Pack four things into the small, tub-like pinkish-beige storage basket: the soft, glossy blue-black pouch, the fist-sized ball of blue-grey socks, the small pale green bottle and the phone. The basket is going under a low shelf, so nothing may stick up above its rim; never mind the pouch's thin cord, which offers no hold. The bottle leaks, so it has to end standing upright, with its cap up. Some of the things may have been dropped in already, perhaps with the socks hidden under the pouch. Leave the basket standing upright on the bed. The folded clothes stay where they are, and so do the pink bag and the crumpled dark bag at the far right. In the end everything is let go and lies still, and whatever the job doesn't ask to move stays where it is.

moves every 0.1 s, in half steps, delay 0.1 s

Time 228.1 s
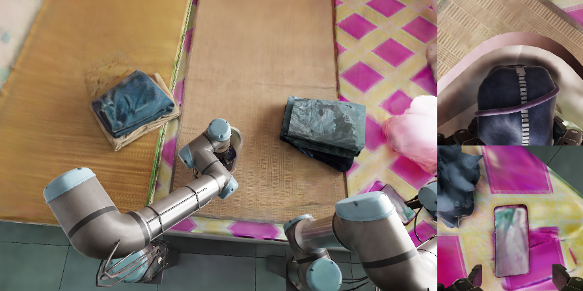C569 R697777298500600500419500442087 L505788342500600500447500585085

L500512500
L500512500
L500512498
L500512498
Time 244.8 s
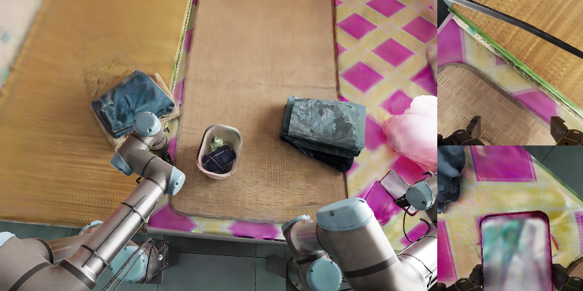C569 R684774299500600500419500441086 L451767338500600500447500585087

R449492589500462500490
R421490625500448500490
R391486659500432500490
R356482685500418500490
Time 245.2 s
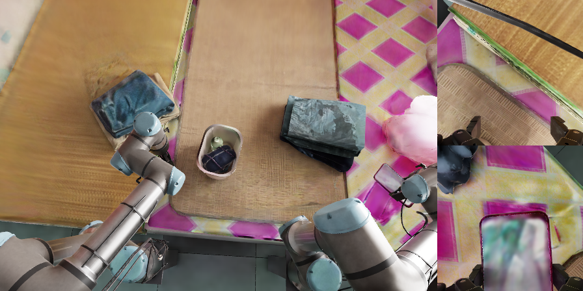C569 R679773308500600500428500431086 L451767338500600500447500585087

R319480705500406500490
R349484661500424500490
R317482667500416500490
R283482669500408500490
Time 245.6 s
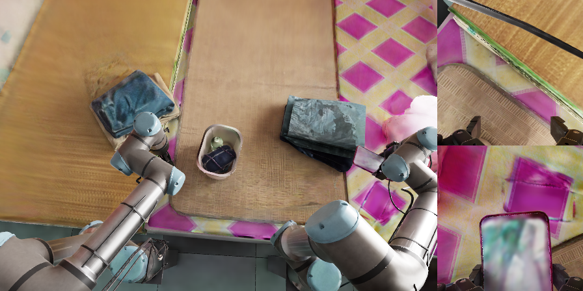C569 R661771331500600500456500410086 L451767338500600500447500585087

R319486633500426500490
R276484637498414500490
R233482634498406500490
R280484603498422500490
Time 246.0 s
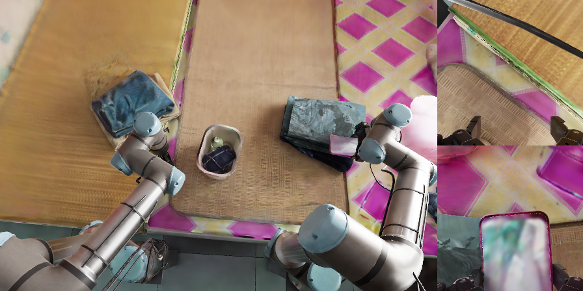C569 R637768349500600500489500401086 L451767338500600500447500585087

R235482599500412500490
R301488566500434500490
R253486562500422500490
R208484549500410500490
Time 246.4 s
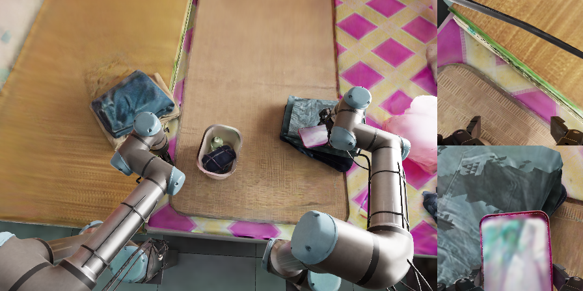C569 R609766361500600500523500403086 L451767338500600500447500585087

R258488536500426500490
R219486520500416500490
R294490508500438500490
R257490492500428500490
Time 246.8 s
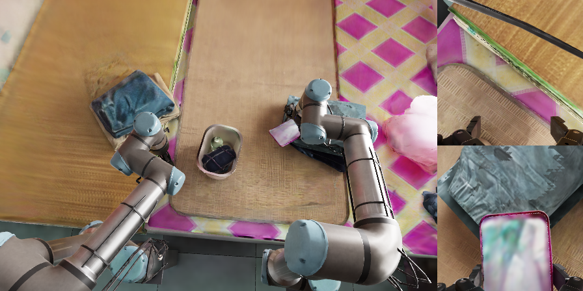C569 R578764366500600500554500416086 L451767338500600500447500585087

R232488471500422500490
R280492473500436500490
R263490454500430500490
R264490439498430500490
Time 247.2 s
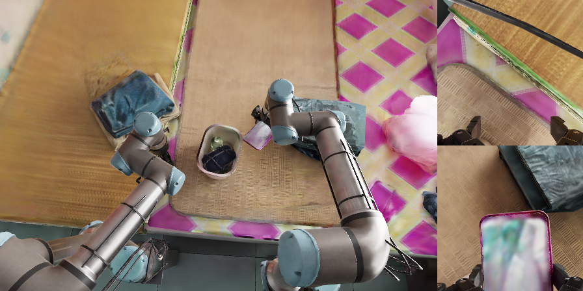C569 R549763364500600500576500435086 L451767338500600500447500585087

R261490428498430500490
R277492421498434500490
R311494425500444500490
R360496440500458500490
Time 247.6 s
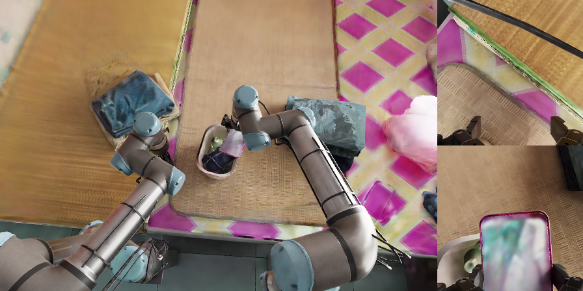C569 R524762358500600500590500456086 L451767338500600500447500585087

R410498459500472500490
R448500475500484500490
R473500488500492500490
R488502493
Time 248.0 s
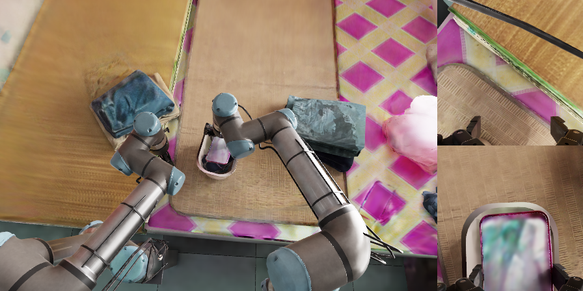C569 R508761351500600500596500471086 L451767338500600500447500585087

R494502496
hold
hold
hold
